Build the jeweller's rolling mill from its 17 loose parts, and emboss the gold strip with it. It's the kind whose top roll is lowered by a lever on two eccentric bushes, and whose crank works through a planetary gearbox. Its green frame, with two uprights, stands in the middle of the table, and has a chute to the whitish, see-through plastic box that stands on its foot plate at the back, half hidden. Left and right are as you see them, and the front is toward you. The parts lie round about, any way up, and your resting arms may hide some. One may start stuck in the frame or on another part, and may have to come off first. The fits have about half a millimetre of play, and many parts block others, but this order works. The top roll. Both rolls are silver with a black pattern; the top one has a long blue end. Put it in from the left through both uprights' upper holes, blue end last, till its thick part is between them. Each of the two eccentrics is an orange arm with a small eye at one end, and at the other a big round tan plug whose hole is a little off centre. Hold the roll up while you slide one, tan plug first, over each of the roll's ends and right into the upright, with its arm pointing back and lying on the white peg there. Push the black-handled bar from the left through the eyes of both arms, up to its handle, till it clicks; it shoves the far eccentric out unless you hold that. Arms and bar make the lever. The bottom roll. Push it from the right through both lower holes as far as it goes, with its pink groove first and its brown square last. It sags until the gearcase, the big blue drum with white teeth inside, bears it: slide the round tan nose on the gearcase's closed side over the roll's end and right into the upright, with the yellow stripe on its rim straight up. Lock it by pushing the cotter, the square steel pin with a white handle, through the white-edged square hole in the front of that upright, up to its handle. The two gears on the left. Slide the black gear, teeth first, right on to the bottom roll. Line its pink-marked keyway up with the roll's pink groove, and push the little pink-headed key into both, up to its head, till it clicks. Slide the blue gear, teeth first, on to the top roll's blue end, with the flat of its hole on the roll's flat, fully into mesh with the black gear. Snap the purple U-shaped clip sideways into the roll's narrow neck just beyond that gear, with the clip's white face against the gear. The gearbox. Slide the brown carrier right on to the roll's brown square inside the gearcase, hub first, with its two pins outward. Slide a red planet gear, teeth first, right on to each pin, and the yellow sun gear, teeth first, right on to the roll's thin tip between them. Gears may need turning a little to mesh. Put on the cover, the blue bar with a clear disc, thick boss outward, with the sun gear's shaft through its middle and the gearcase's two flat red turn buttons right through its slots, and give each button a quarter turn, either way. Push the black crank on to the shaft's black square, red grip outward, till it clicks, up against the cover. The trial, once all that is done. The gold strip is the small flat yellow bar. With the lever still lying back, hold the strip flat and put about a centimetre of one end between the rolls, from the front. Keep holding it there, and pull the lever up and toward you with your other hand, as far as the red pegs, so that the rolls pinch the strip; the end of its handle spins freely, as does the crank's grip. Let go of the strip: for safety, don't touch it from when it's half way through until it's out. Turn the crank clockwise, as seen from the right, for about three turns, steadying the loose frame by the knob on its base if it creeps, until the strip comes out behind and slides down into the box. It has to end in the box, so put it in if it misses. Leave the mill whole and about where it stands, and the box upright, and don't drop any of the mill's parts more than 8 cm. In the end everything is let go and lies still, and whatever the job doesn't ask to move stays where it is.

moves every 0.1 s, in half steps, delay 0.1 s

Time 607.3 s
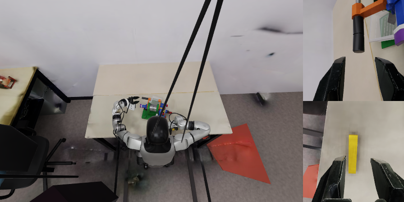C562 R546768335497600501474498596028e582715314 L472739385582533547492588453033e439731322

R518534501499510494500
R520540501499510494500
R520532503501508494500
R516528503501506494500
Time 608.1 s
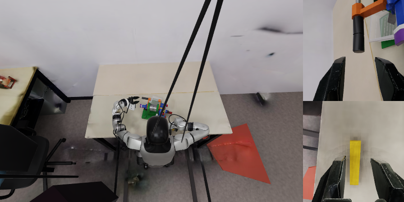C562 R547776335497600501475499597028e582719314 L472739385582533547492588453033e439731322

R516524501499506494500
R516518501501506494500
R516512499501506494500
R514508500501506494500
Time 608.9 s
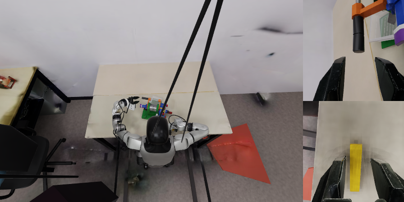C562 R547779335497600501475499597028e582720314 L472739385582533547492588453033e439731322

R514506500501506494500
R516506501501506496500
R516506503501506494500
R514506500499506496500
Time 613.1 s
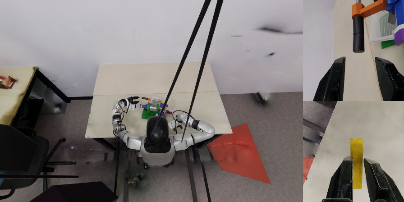C562 R549761337492600494446501584012e585706308 L472739385582533547492588453033e439731322

R489446504499456520490
R483450505504458523490
R483452505506460525490
R477460504511464530490
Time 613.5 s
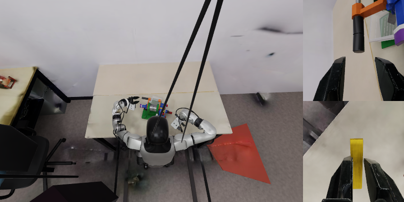C562 R547754338482598492427492568012e586702305 L472739385582533547492588453033e439731322

R473464504513468533490
R467474501516476535490
R463480502520478538490
R462488498518478540490
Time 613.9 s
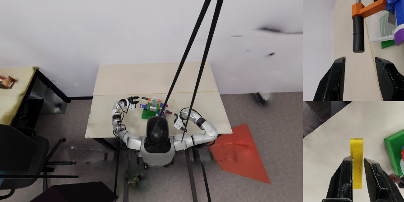C562 R542750337468594495420475554012e586701303 L472739385582533547492588453033e439731322

R460490497516474539490
R461490491508472536490
R461490489504468533490
R464492488499466530490
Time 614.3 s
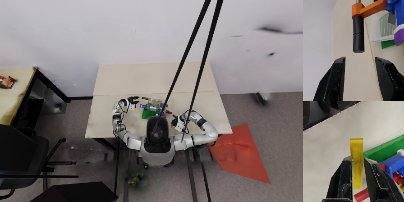C562 R534749335447584493420452536012e586703303 L472739385582533547492588453033e439731322

R468494486495464528490
R470494485492464523490e489532541
R471492481488464522490e484530544
R473492479484462520490
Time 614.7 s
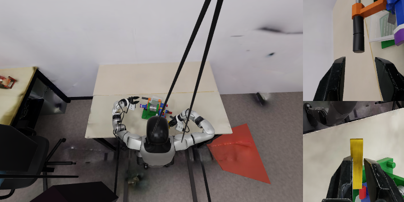C562 R528749333439577479421443520012e585709309 L472739385582533547492588453033e439731322

R472496475481462519490
R473492481483462515490
R471492481482462513490
R461494493485462506490
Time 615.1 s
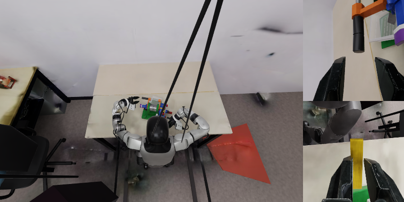C562 R523749329441568457423437506012e580715318 L472739385582533547492588453033e439731322

R449498503488464498490
R445502527499482482490
R446504544509500469490e442464555
R452504553518516465490e452452543
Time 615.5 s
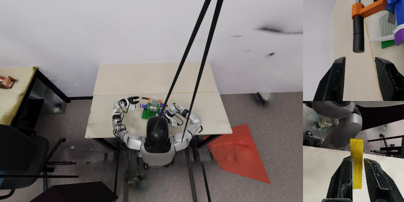C562 R512750331456571445418443491012e569715330 L472739385582533547492588453033e439731322

R460508556523522463490
R467508553520526467490
R465504551521526469490
R471502552523528470490
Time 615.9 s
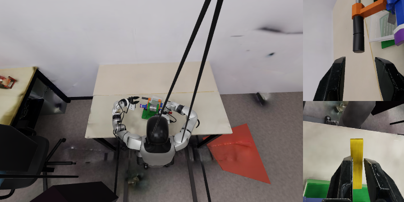C562 R507752340468586461407463495012e561708336 L472739385582533547492588453033e439731322

R471500552525528470490
R473500552525528472490e457456515
R475500553525528472490e453454512
R486500536515520482490
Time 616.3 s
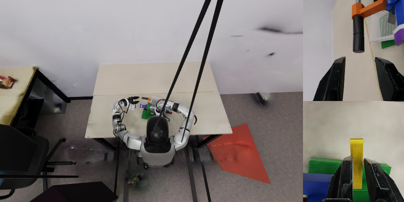C562 R502752348481596479402481503012e555703339 L472739385582533547492588453033e439731322

R486500532515520484490
R486496534517520485490
R484494536519520483490
R491494527512516490490
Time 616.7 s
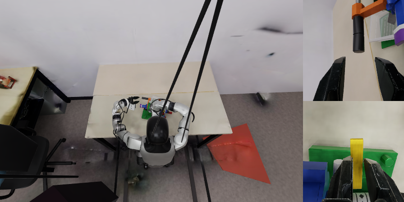C562 R500753352490599489401491512012e549700340 L472739385582533547492588453033e439731322

R492494523510512491490
R492492523509512493490e476476498
R488492524512512492490e472472499
R490492523510514491490
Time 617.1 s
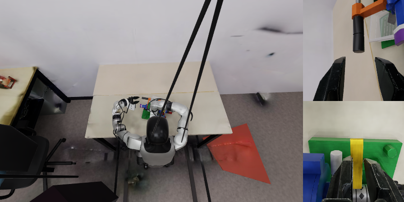C562 R500753356496600496401496517012e545698340 L472739385582533547492588453033e439731322

R489496518510512491490
R491492519509512493490
R493490515507508497490
R496490513504506501490
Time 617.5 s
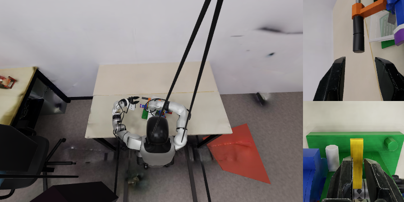C562 R499754357500600499402500520012e542696340 L472739385582533547492588453033e439731322

R494488509
R495490507
R495490507
R495490507
R495490507
R495490507
R495490507
R495490507
R495490507
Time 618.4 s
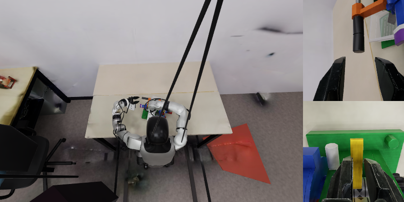C562 R499753358500600500402500522012e542696340 L472739385582533547492588453033e439731322

R495490505
R496494501
R496496499
R498496500
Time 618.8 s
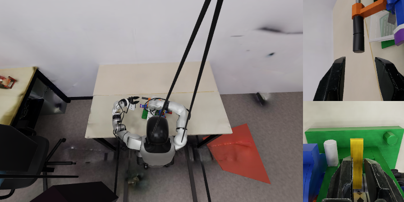C562 R499752359499600501403499522012e541695340 L472739385582533547492588453033e439731322

R498496500
R498496500
R498496500
R498496500
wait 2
R496496501504500499490
R495496505507500497490
R497498504507500497490
hold
R503502509
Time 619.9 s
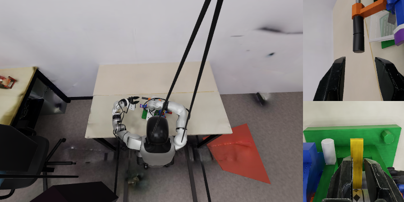C562 R498752359500600503403500523012e541695340 L472739385582533547492588453033e439731322

R504502515
R504502515
R506502513
R506502513
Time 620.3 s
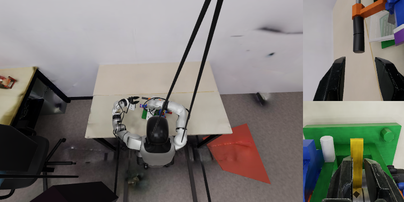C562 R498752360500600503402499522012e540695340 L472739385582533547492588453033e439731322

R506502513
R506502515e494490497
R505502517e494490497
R507500517
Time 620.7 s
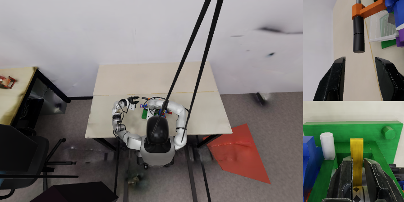C562 R498752361501600503402500521012e540695340 L472739385582533547492588453033e439731322

R507498519
R505498519
R504498515
R504498511
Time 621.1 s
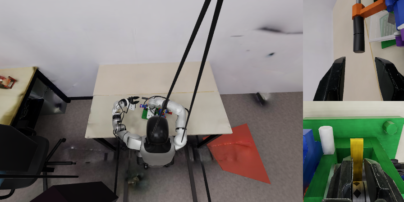C562 R499752364501600503402500521012e539695340 L472739385582533547492588453033e439731322

R503500507
R503500507
R503500507
R503500507
R503500507
R503500507
R503500505
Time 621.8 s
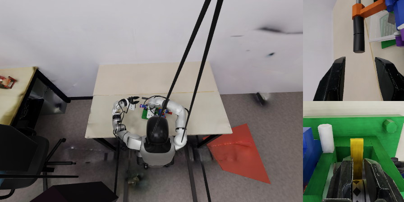C562 R499752364501600503402500522012e539695340 L472739385582533547492588453033e439731322

R503500505
R503500505
R503500505
R503500505
R504500503
R504500503
R504500503
R504500503
R504500503
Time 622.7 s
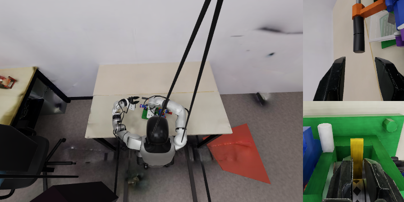C562 R499752364501600504403500522013e539695340 L472739385582533547492588453033e439731322

R504500503
R504500503
R504500503
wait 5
L511506508
L524510514
L520510514
L520512514
L520510514
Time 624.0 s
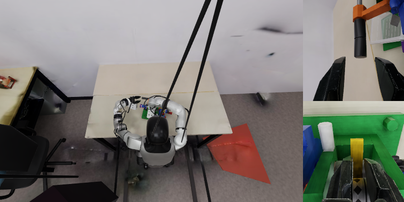C562 R499752364501600504403500522013e539695340 L475740387582533548492588453032e441731323

L522512514
L515508509
L513508508
L515506509
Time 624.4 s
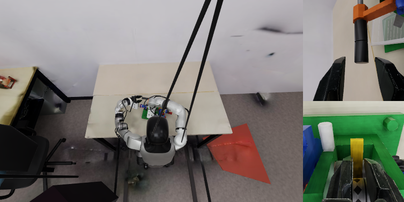C562 R499752364501600504403500522013e539695340 L478741389582533548492588453032e442732325

L517506509
L515506509
L517506509
L513506506
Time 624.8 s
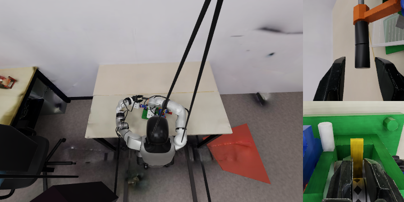C562 R499752364501600504403500522013e539695340 L480742391582533548492588453032e444732326

L508504503500502502468
L504502501500502502468
L504500501500502500482
L504500501500502500484
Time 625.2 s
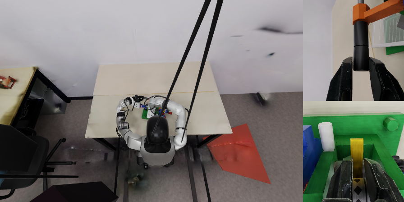C562 R499752364501600504403500522013e539695340 L481743391582533547492588453017e444731327

L504500501500502500485
L504500501500502500485
L504500501
L504500501
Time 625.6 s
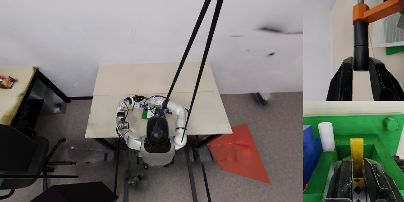C562 R499752364501600504403500522013e539695340 L481743391582533547492588453017e444731327

L504500499
L504500499
L504500501
hold
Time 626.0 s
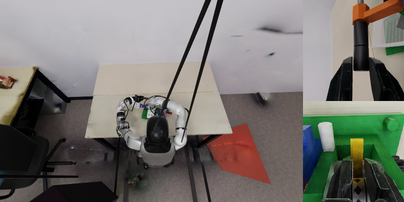C562 R499752364501600504403500522013e539695340 L481743391582533547492588453017e444731327

hold
hold
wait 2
L503494496
L501488494
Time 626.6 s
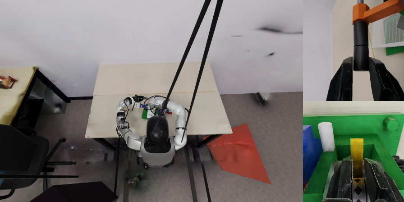C562 R499752364501600504403500522013e539695340 L481743391582533547491588453017e444731327

L503486494
L499482492
L498478489
L500480490
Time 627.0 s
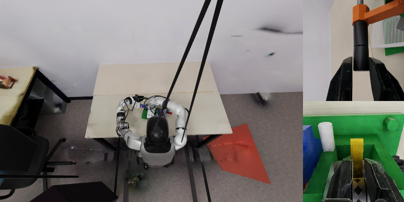C562 R499752364501600504403500522013e539695340 L481741390581534547491587452017e444731326

L500480490
L498480487
L498480487
L498480487
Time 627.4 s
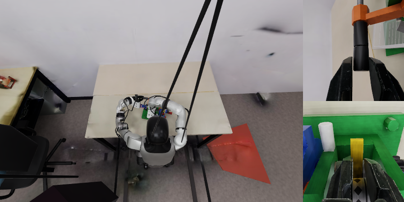C562 R499752364501600504403500522013e539695340 L481740389581534547491587452017e442732325

L498480486
L498482487
L498482486
L496482485
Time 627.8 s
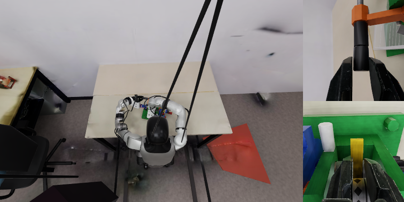C562 R499752364501600504403500522013e539695340 L480738388581534547491587452017e441732323

L498484486
L499486484
L497484481
L497484483
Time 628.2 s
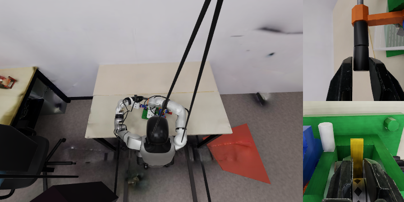C562 R499752364501600504403500522012e539695340 L480736386581534548492587452017e440732322

L499486482
L497486481
L497486481
L497488481
